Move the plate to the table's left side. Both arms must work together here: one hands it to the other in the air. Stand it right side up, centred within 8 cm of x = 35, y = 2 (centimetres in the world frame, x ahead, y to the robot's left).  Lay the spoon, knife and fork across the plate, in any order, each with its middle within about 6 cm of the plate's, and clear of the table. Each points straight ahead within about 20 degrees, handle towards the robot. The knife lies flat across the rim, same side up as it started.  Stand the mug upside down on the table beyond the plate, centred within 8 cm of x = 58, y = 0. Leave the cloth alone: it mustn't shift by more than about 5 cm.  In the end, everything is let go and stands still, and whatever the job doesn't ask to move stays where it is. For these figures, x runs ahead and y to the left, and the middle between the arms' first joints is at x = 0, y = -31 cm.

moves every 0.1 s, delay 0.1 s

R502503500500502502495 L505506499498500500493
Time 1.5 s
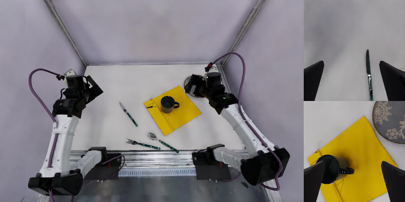C559 R556657367484554583595532497089 L418647355473559576585477548090

R504506501501504504495 L510512499496500499493
R508511501501507508491 L519524498492500498488
R511510504503510511494 L523532497489498498493
R513505507506512514500 L525537496488496498495
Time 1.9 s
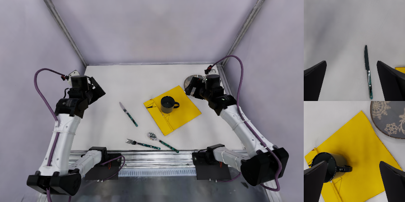C559 R558663366486557581594534493082 L423651354477563575586478546079

R512502509507513515494 L524538494487495498492
R511501510508513516494 L522537494488493498493
R511501510508513516500 L522536494488493498495
R508498510508510513500 L515527495491493499500
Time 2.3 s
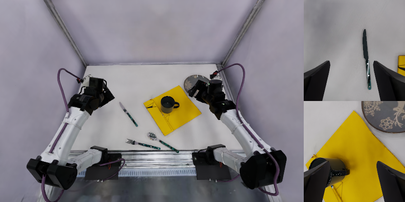C559 R562668366489555583589542483075 L432662354480572566586481547070

R508497510508511513495 L515527495491493499493
R509497510509511514495 L516528495491494500493
R511500510508513515500 L521534495489495500495
R510498509507510512500 L516529495491495500500
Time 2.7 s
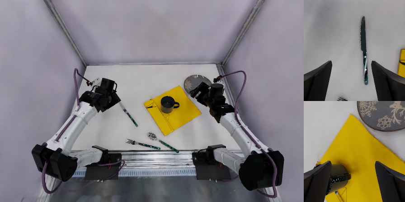C559 R565673366493552585581553474070 L440672353481580557585485550064

R509497510508510512494 L516529495491495500493
R510498510509511513494 L518529495491495499493
R513503509508513514500 L524534494489496499494
R511500509507511512500 L519529495490496499500
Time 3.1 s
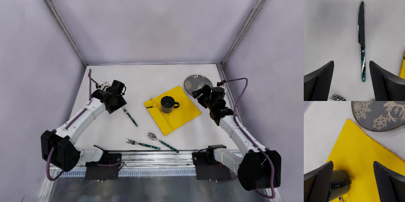C559 R568677366496550586572561468064 L447681352481586548585490552057

R511497510508511513494 L520529494490496498493
R512499511508512514495 L523528495490496497493
R514505509507513515500 L528532495489497497495
R517511509507516517494 L527530496490497497492
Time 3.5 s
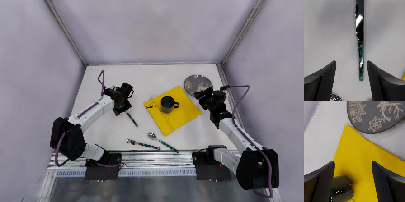C559 R571680367500548588561570462059 L454692350480591537584496554050

R519512510508518519494 L524522499493497496493
R521513511509520521491 L517508503498497496495
R523511512510521521494 L512499506500497496500
R519500513510517516500 L508495507502497497500
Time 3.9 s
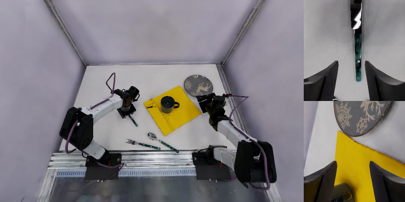C559 R576690366506549587542578454051 L459700347481594527583501555043

R518496513511516514494 L506494507502498498500
R517493513511515513495 L505494506
R517498511510515512500 L504494506
R516499508508513510500 L504494506
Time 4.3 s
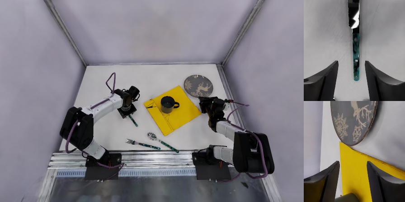C559 R579694368511547588525584452044 L460700347482594527583500556043

R514496508508511508494 L504494506
R514493508508510507494 L504494506
R513494508507510507500 L504494506
R513497506506509507500 L503495505
